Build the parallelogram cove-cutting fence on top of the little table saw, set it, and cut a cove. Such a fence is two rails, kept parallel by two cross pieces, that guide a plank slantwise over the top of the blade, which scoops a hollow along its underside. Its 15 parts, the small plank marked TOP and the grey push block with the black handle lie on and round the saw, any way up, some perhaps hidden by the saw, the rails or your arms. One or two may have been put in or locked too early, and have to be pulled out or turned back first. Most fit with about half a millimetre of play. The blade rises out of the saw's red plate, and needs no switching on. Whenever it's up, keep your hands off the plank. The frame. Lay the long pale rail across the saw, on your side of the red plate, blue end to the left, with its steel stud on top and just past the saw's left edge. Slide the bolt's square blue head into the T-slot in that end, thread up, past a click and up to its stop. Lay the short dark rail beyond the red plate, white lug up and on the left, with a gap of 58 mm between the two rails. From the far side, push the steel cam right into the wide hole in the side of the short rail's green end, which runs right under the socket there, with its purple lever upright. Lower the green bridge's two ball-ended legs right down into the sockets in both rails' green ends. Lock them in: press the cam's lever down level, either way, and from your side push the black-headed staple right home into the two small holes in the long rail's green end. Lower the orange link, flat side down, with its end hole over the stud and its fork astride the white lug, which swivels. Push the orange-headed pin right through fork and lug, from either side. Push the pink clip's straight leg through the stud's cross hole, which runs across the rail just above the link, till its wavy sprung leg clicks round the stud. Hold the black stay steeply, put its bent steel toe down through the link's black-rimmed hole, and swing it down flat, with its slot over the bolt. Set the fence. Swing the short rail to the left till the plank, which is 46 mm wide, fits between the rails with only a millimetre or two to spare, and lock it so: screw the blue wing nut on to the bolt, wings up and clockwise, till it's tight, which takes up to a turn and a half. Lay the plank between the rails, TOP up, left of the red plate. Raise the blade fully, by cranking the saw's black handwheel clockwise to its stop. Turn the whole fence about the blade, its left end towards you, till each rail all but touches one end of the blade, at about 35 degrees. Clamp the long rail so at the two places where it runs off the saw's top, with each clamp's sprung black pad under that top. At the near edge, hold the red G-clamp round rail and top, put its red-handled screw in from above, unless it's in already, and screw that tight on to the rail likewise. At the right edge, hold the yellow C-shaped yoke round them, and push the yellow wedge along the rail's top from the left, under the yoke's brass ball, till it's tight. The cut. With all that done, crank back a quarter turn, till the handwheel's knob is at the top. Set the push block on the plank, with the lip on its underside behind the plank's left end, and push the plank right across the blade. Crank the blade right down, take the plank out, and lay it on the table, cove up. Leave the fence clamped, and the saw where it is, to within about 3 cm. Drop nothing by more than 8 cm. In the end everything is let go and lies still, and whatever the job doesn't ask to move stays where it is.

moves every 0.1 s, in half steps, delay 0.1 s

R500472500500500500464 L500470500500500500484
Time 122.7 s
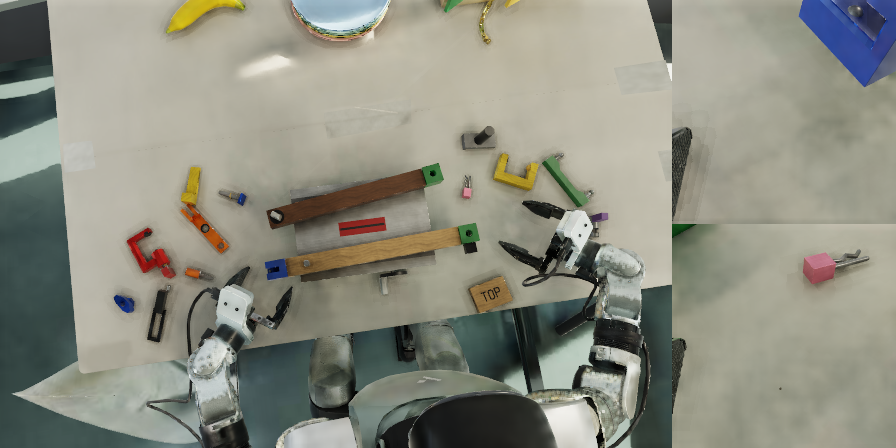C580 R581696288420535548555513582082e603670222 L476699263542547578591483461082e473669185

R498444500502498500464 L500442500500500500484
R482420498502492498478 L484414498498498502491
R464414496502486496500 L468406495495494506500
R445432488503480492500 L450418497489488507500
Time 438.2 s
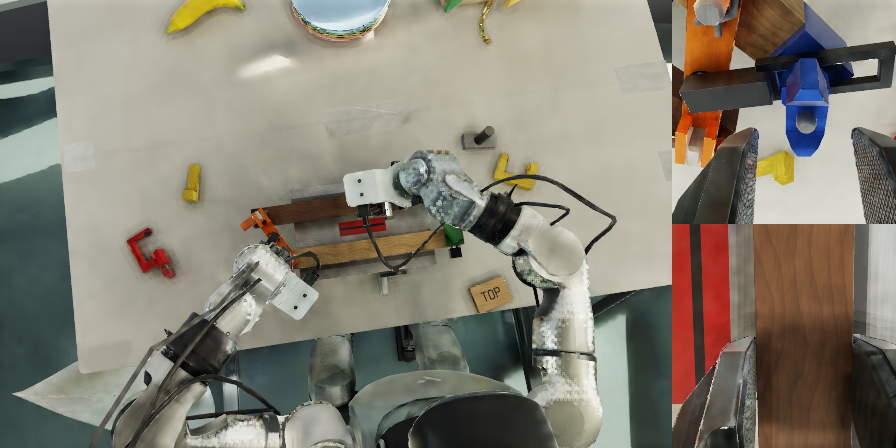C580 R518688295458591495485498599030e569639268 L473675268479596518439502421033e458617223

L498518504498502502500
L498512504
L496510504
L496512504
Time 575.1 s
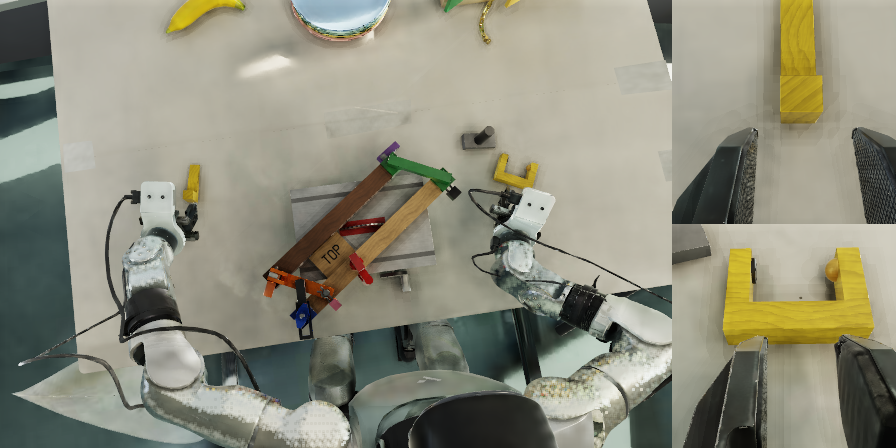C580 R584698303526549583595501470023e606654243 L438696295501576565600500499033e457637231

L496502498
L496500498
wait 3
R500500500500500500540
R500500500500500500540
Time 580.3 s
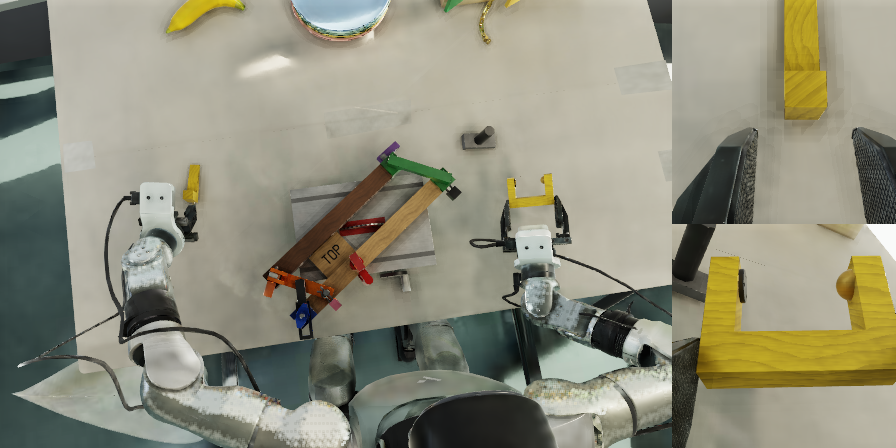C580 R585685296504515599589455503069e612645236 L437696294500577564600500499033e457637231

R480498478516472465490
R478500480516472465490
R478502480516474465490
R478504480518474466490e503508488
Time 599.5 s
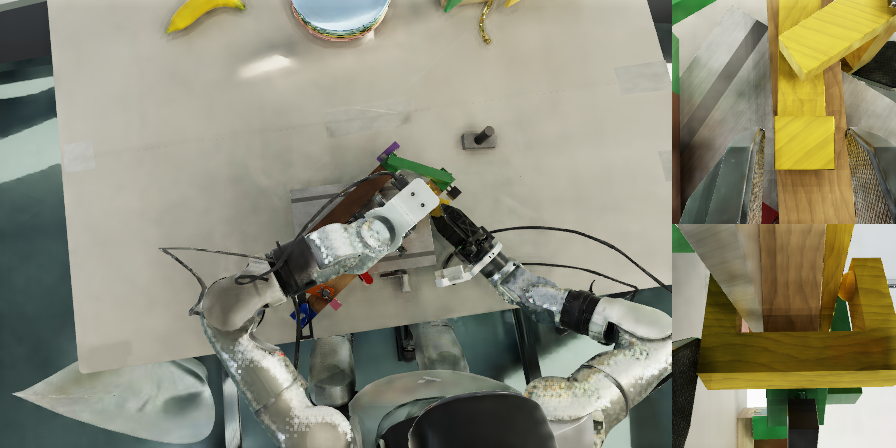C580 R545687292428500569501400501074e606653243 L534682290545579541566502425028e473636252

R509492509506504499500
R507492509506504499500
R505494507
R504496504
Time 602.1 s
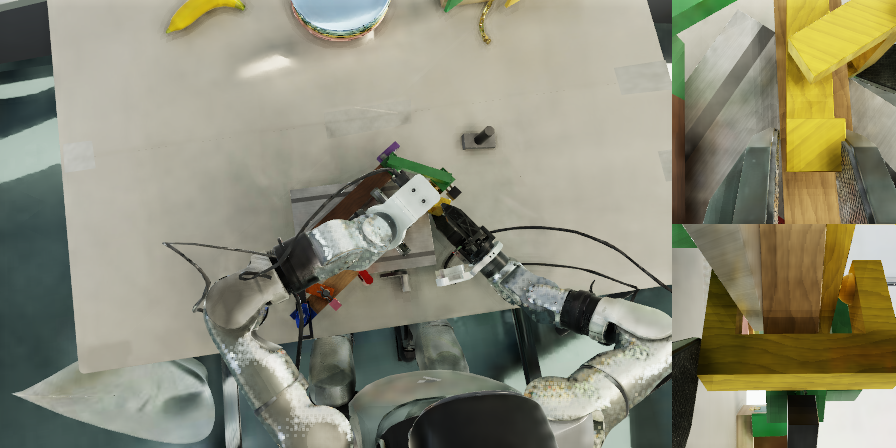C580 R546686293429499570500400499069e606653243 L534682291544580541566501425018e474637253

R496502498 L508496505
R496502498 L508496505
R496502498 L508496505
R498500498 L506496505
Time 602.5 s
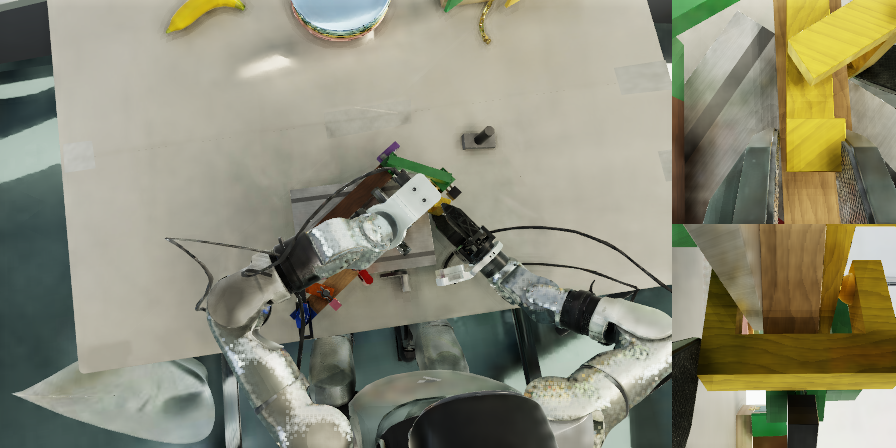C580 R546686293429499570500400499069e606653243 L534682291544580541566501425018e475638253

R498502498 L506496505
R496502498 L508496505
R496500496 L508498505
R494502495 L507498507
R493500493 L509498507
R493500493 L509498507
R491500491 L511500507
R489502489 L511500507e510518505
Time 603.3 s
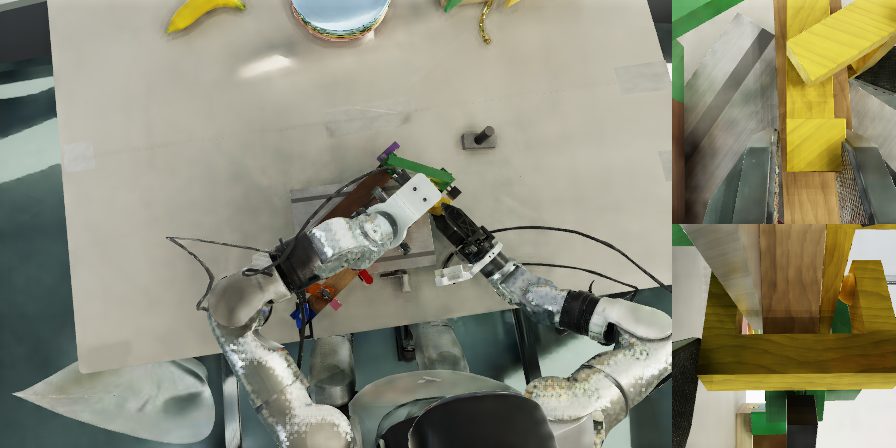C580 R546686293429499571500400499069e606653243 L534682291544580541566501425018e475638253

R489502491 L511500507e510520505
R489502491 L511500507
R491502491 L511500507
R491500489 L512500505
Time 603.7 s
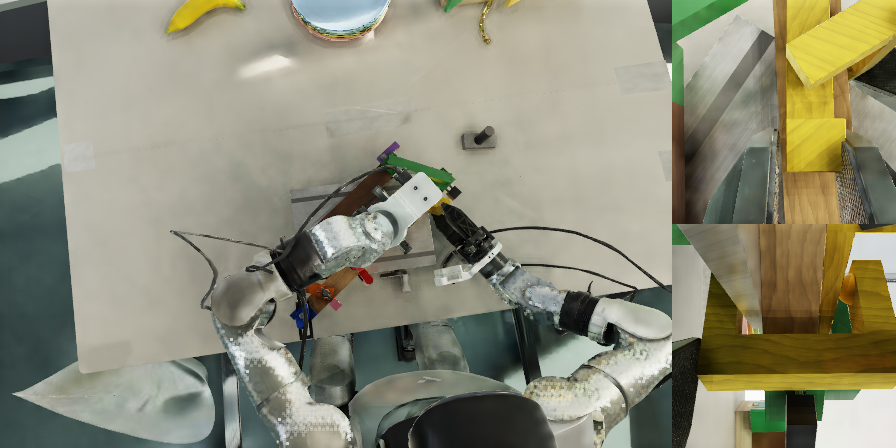C580 R546686293430499571500400499069e606654243 L534682291544580540566501425018e475640253

R489500489 L512500505
R489502491 L512500505
R491502491 L512500505
R491502491 L512500505
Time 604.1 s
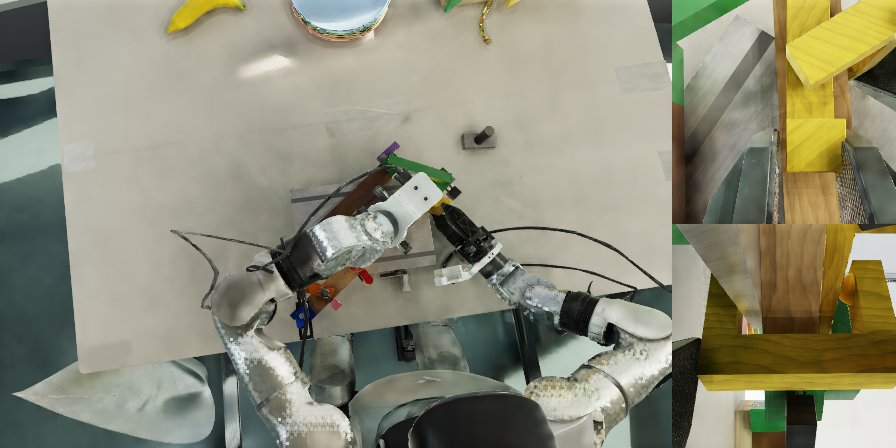C580 R546686293430499571500400499069e606654243 L534682291544580540566501425018e476640253

R489502489 L512500505
R491502489 L512500505
R491502491 L508500503502500500514
R491502491 L502500500500500500512
R491502491 L502500500500500500509
R491502491 L492502501
R491502491 L492504503
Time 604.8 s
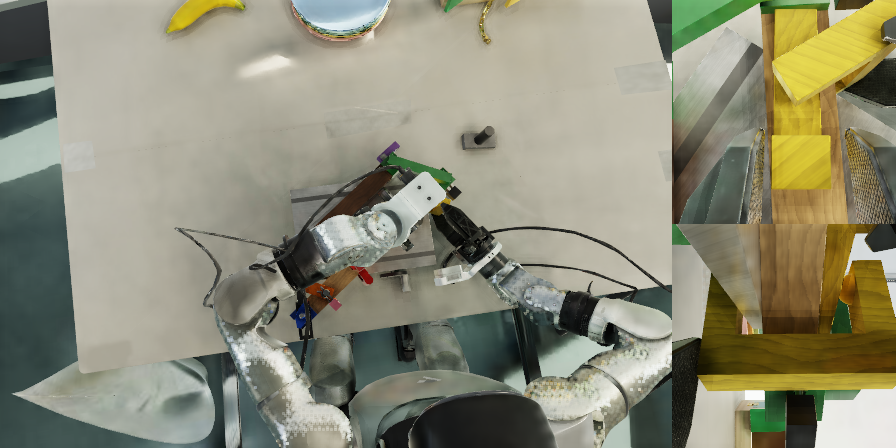C580 R546686293430499571500400499069e606654243 L536682291546579540565500424028e476640254

R491502489 L492504503
R491502489 L492502503
R491502491 L492502503
R491502491 L494504501
R491502491 L496502502
R491502489
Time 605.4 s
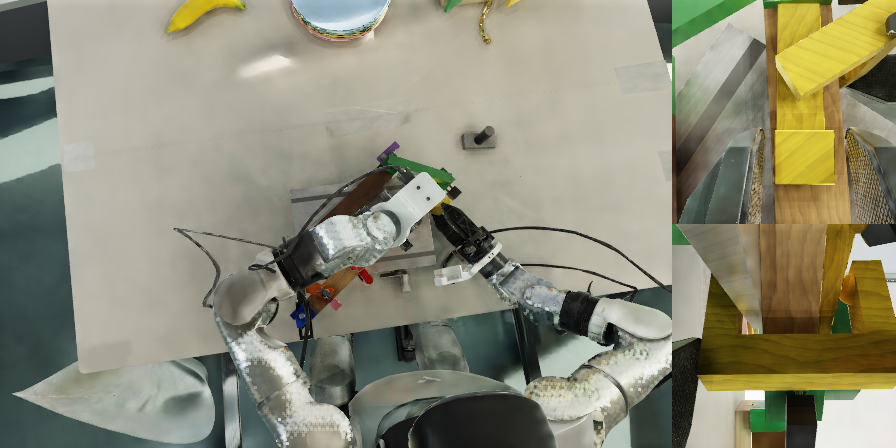C580 R546686293430499571500400499069e606654243 L536682291545580540566501425028e476640254

R491502489
R495502493500496500514
R498500498500498500512
R498502498500500500509
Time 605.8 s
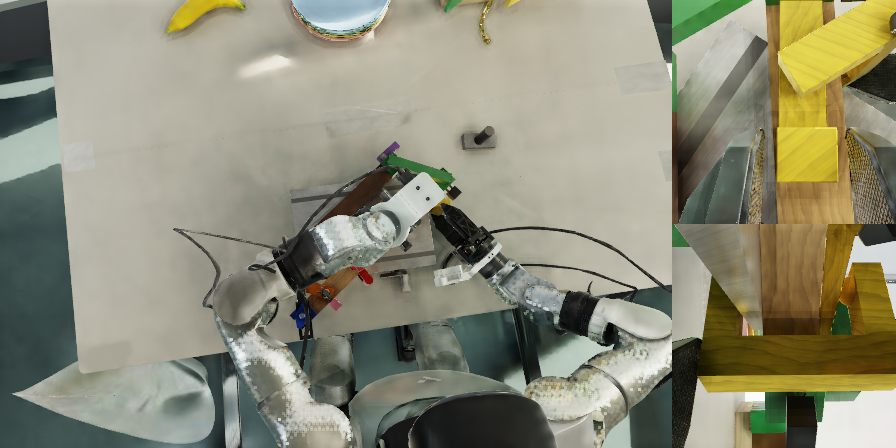C580 R545687292429500570500400500074e606654243 L535682291545580540566501425028e476640254

R507496507
R507496507
R506494505
R506494505
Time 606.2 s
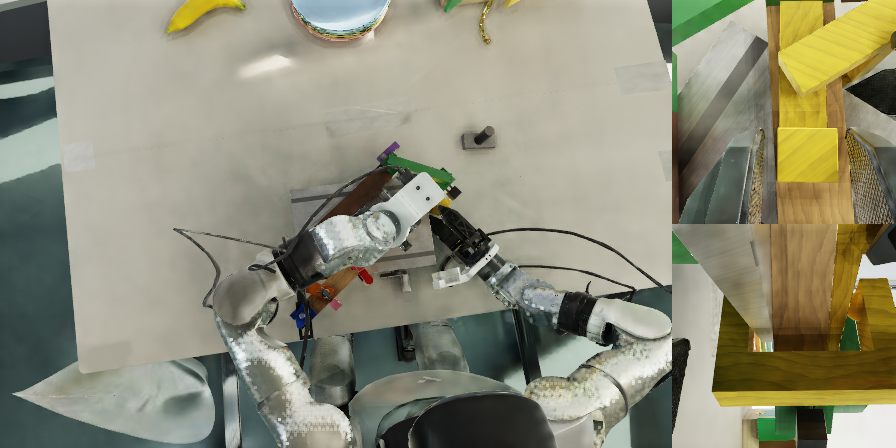C580 R545687292429500570500400500079e606654243 L535682291545580540566501425028e476640254

R506494505
R506496505
R504498502
hold
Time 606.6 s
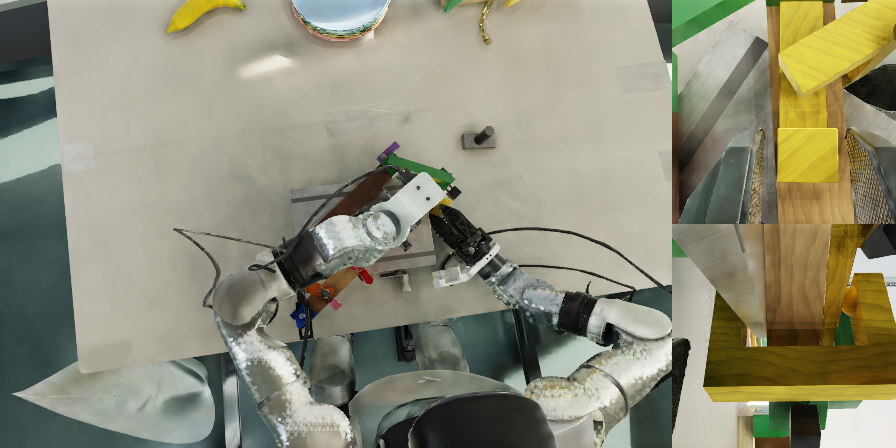C580 R545687292429499571500400499079e606654243 L535682291545580540566501425028e476640253

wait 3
R520500484 L491476491
R538500468 L480452482
R538498480492494497500 L465442474500498500500
R526498501485488494500 L455446471500496498500
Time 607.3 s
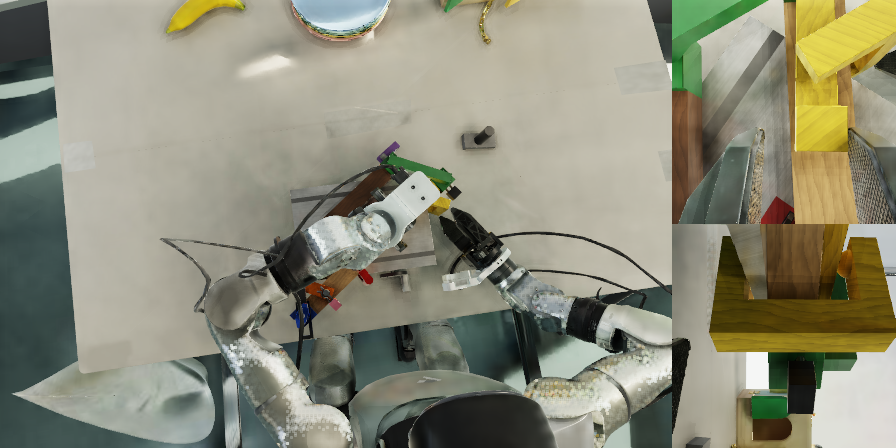C580 R551687290431500572499400499079e608651241 L532678290543580542567503426028e473637252

R513500509484490496500 L466464476
R521506512483492490500 L460478482502494496500
R529504515484490484500 L445490488503490494500
R536502518484490482500 L433494491505486494500
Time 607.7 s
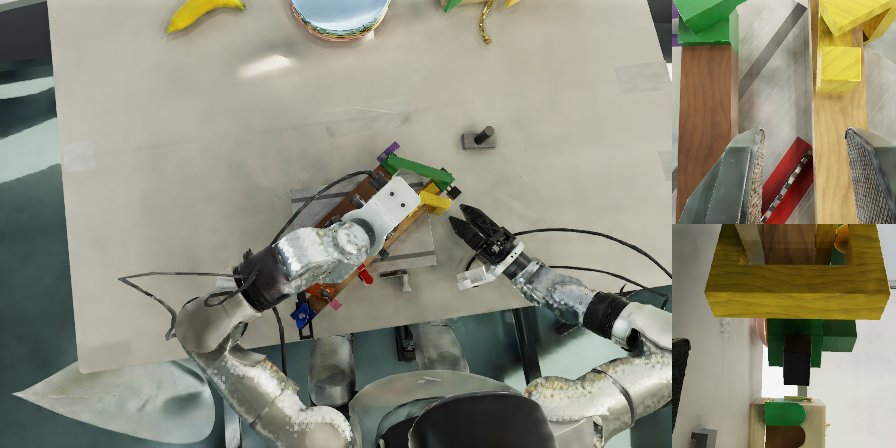C580 R555686292426509567493400506079e609646241 L522672287541580545570504429028e467633246

R521506508487494489500 L437492491505488492500
R510506503492498495500 L432492493507486493500
R504504500 L434492495507486493500
R504502502 L434492495509488495500
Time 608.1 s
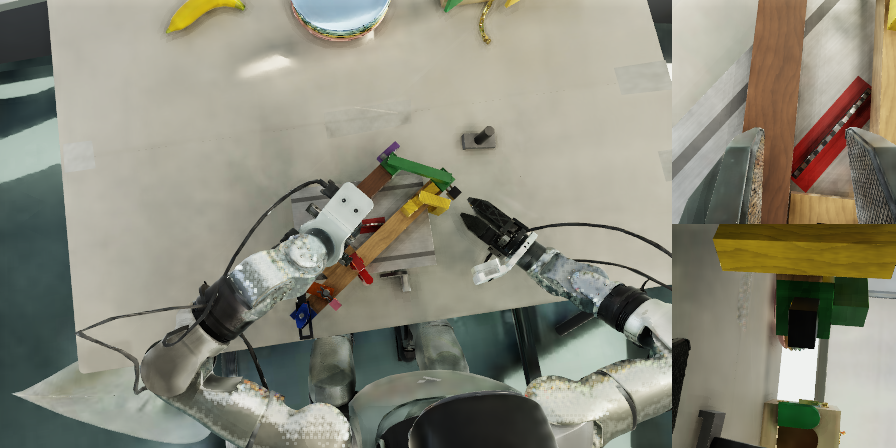C580 R558686293425517563487401511079e610642241 L508671286538578550578503437028e459632235

R504502502 L432490497509488495500
R504502502 L432492497509486495500
L432492499509486493500
L430490498509486493500
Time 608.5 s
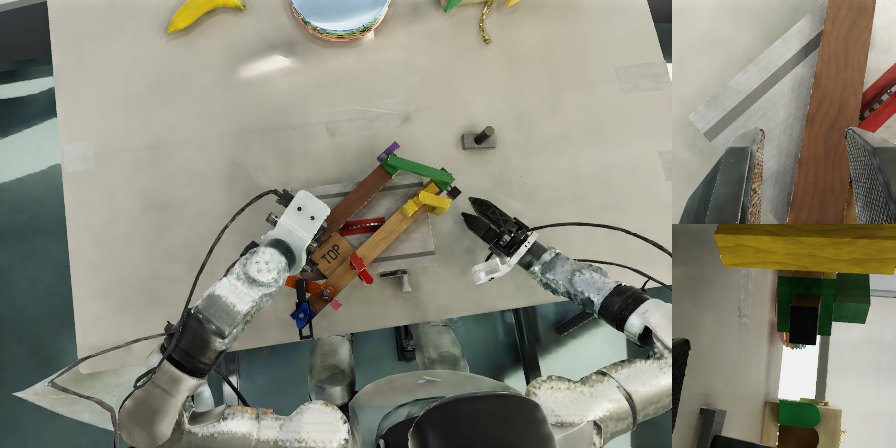C580 R558686294425517564486402511079e610642241 L495670284534575557583503445028e455629223

L432490499509486495500
L428492500509486495500
L424496498507484495500
L424498498505484494500
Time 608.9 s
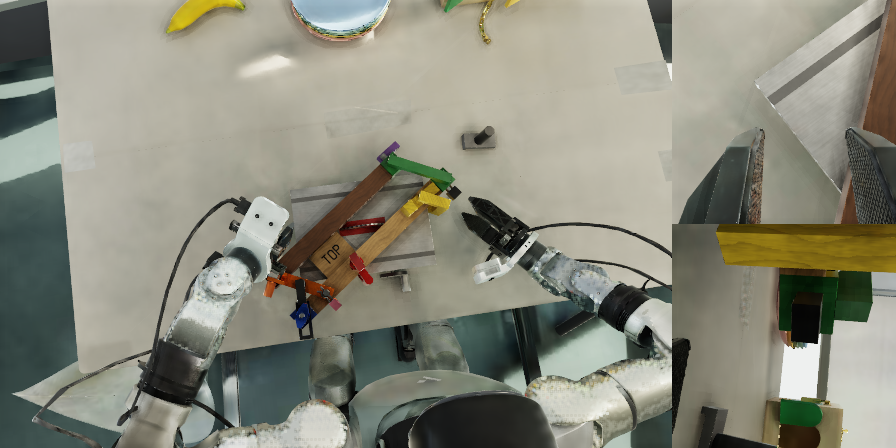C580 R558686294425518564486402511079e610642241 L483668283531571563588503453028e455623213

L424498498505484494500
L420500495505484494500
L420500495504484496500
L444502496504488498500
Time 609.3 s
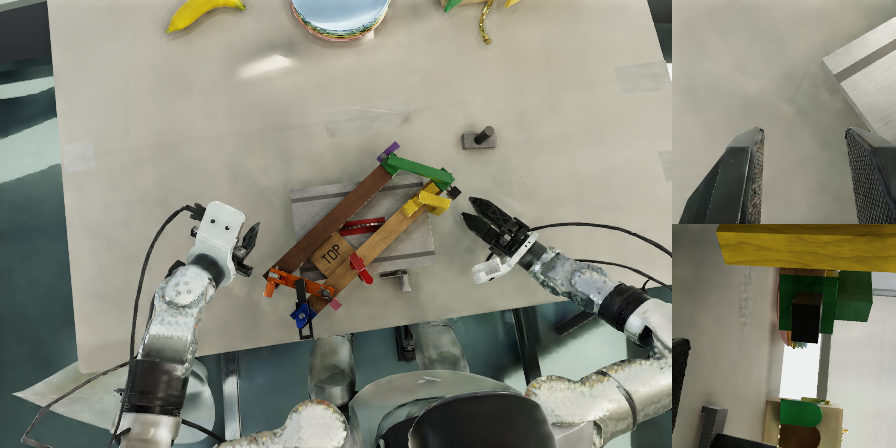C580 R558686294425518564486402511079e610642241 L470667283528568568592502461028e457620209

L450504495502488498500
L454504493500490498500
L452504495500490498500
L458504495500490500500
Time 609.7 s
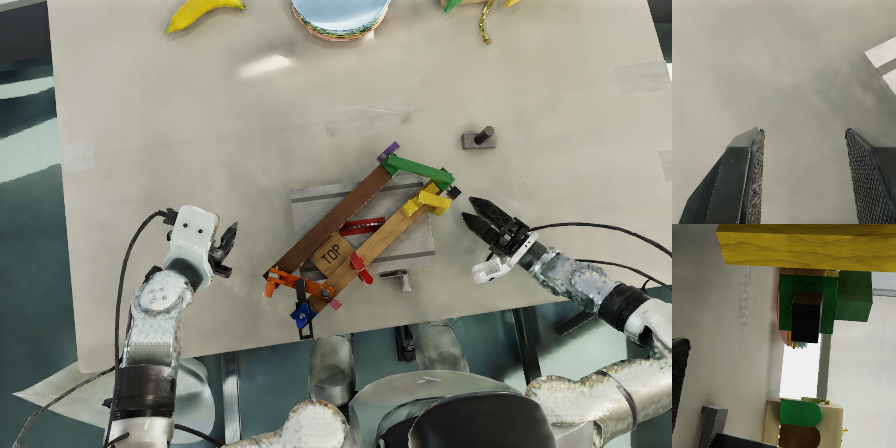C580 R558686294425518564486402511079e610642241 L463667283525566571594501466028e457619208

L462504494500490500500
L469504493500492500500
L471504493500492500500
L472504495500492500500
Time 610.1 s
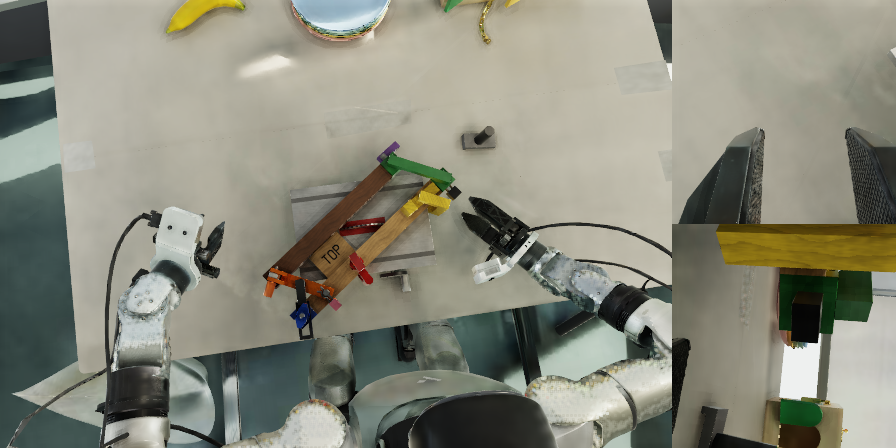C580 R558686294425518564486402511079e610642241 L458667283523565573595501469028e457619208

L472504495498492498500
L475504493498494498500
L481506494
L487506495
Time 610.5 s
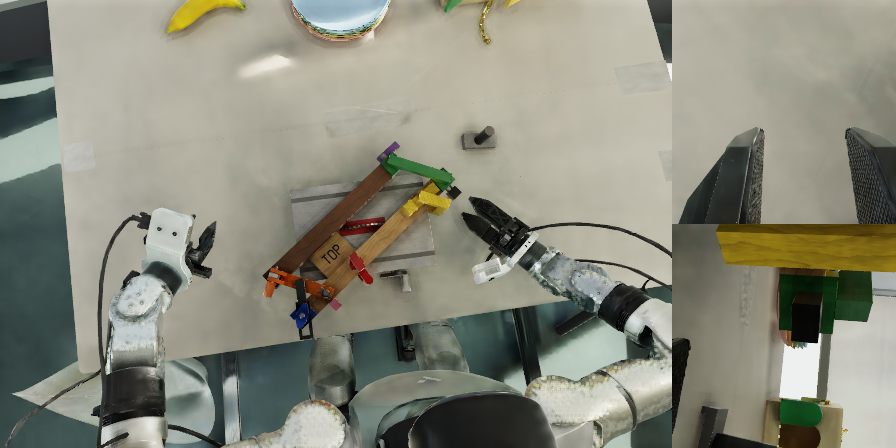C580 R558686294425518564486402511079e610642241 L456666283522564573596501471028e457619208

L488506495
L490506495
L492506495
L490506495
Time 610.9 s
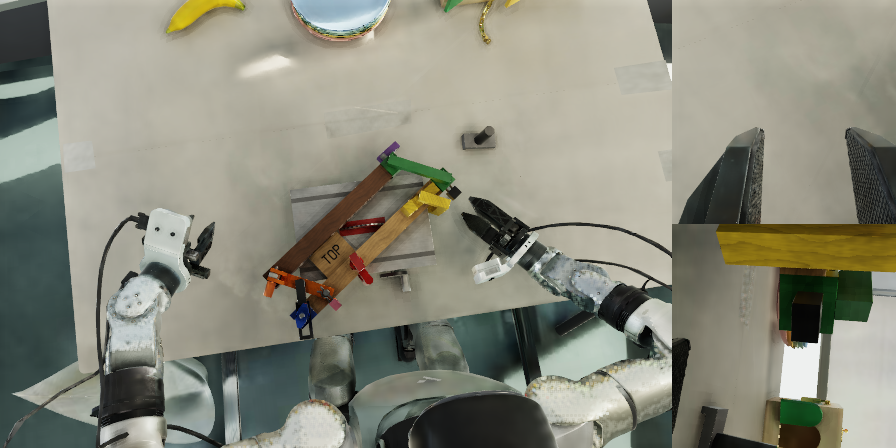C580 R558686294425518564486402511079e610642241 L455666282522564573596501471028e457619208

L492504497
L494502497
hold
hold
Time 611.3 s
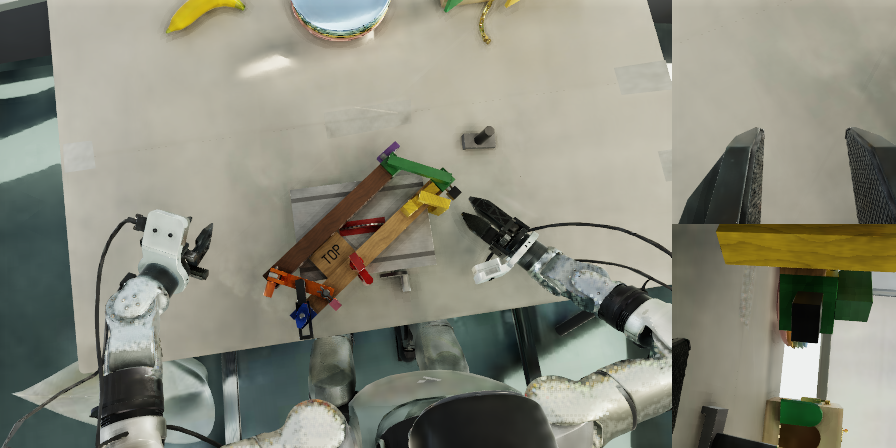C580 R558686294425518564486402511079e610642241 L454667282521565573596500472028e457619208

hold
hold
R496500504500500500460
R491500507500500502460
R489500511500500502460
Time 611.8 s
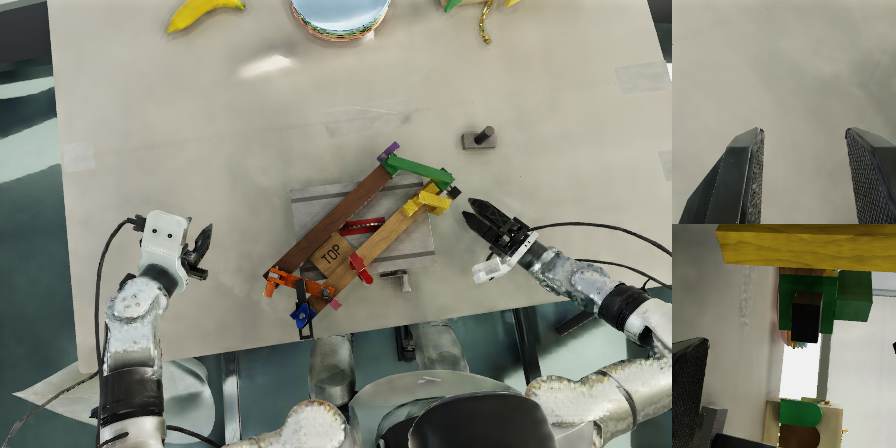C580 R558686294425518564486402511055e610642241 L454667282521565573596500472028e457619208

R489500513500500502460
R491498509500500500467
R493498505502500502484
R496496502
